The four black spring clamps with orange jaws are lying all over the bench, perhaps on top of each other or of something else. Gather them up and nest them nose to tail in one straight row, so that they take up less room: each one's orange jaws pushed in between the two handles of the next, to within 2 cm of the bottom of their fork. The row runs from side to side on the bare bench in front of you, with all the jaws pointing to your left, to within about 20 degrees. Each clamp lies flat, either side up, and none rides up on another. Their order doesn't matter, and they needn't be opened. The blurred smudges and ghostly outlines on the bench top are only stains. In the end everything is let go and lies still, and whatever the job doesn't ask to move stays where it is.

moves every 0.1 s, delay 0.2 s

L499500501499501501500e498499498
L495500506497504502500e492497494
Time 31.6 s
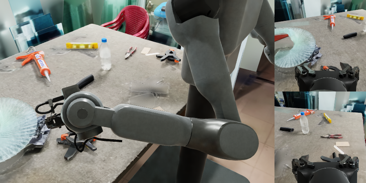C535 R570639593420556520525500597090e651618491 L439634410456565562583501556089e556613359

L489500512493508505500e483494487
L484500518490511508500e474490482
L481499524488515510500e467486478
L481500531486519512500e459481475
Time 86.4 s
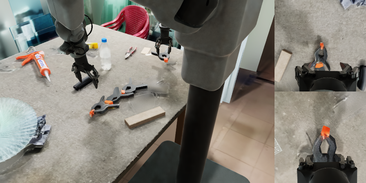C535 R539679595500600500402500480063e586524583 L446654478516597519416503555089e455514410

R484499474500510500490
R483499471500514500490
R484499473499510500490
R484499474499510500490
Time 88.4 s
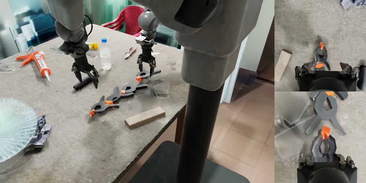C535 R513688555498600499416499554063e562537579 L446654478516597519416503555089e455514410

R493505496
R493504497
R496503498e485495491
R497502498e483492489
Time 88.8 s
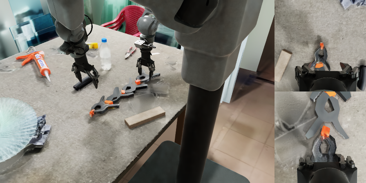C535 R511691552499600499416500553063e555537575 L446654478516597519416503555089e455514410

R496500500
R495500498
R494500497
R494500497e485494489
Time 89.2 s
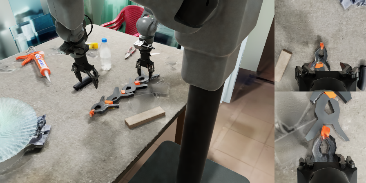C535 R510692551499600499416500553063e551535573 L446654478516597519416503555089e455514410

R496501498e487494490
R498500501
hold
hold
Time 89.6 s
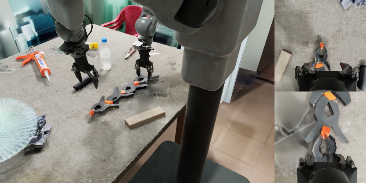C535 R509692550499600499416500554063e548534571 L446654478516597519416503555089e455514410

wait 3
R499500500500501500520
R499500500500501500520
R499500500500500500517
R500500500500500500505
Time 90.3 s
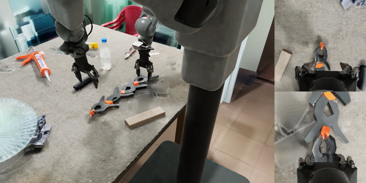C535 R509692550499600499416499554077e548534570 L446654478516597519416503555089e455514410

hold
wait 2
R500488500500500500507
R500476500500500500507
R499460500500500500506
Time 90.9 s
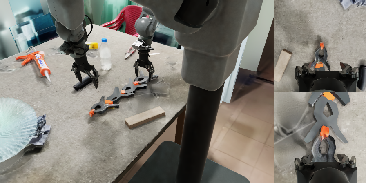C535 R509690550499600499416500554083e549531570 L446654478516597519416503555089e455514410

R499452500e510454491
R498450501e510451487
R499452502
R499471501
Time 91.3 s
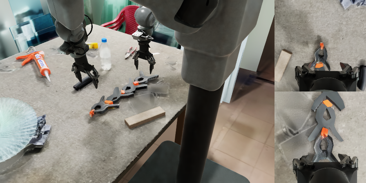C535 R509676549499600499416500554088e552521569 L446654478516597519416503555089e455514410

R499489501
R502499500
R503500499
R502500499
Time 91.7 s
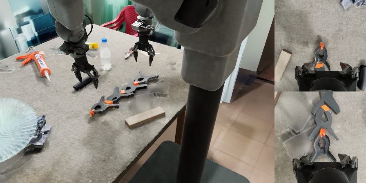C535 R508667550498600499416499554088e554512566 L446654478516597519416503555089e455514410

hold
hold
hold
hold
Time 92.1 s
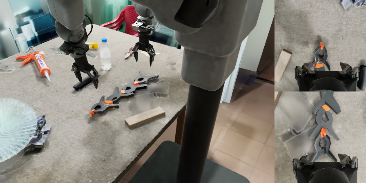C535 R509667550499600499416499554088e555512566 L446654478516597519416503555089e455514410

hold
hold
hold
hold
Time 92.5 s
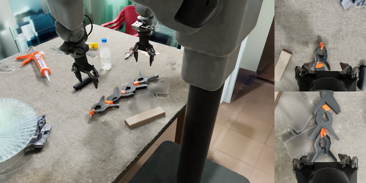C535 R509667550499600499416500554088e555512566 L446654478516597519416503555089e455514410

hold
hold
hold
hold
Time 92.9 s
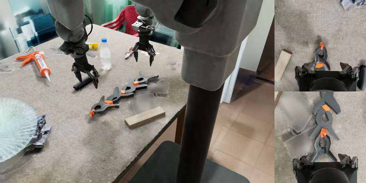C535 R509667550499600499416500554088e555512566 L446654478516597519416503555089e455514410

hold
hold
hold
hold
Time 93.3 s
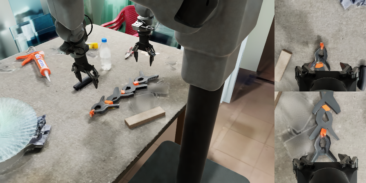C535 R509667550499600499416500554088e555512566 L446654478516597519416503555089e455514410

done
